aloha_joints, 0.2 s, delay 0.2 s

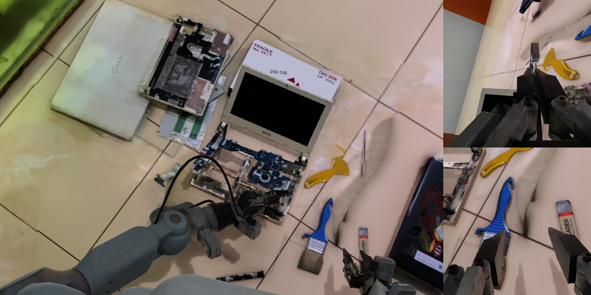R joints -66 24 -40 97 73 20 13, 275 -269 93, 63 29 -72, 15 -96 -25, 45. L joints 63 -67 18 -70 57 -21 -17, 371 -75 134, 55 -80 -23, -47 -7 -88, 5. Camera 97 15 1467, 25 6 -97, 23 -97 0
[1.108, -1.161, 0.314, -1.226, 1.001, -0.367, -0.304, 0.04, -1.151, 0.419, -0.695, 1.695, 1.271, 0.354, 0.218, 0.44]

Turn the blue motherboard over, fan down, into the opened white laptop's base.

[1.088, -1.185, 0.348, -1.170, 1.084, -0.318, -0.315, 0.00, -1.197, 0.416, -0.696, 1.675, 1.149, 0.373, 0.337, 0.43]
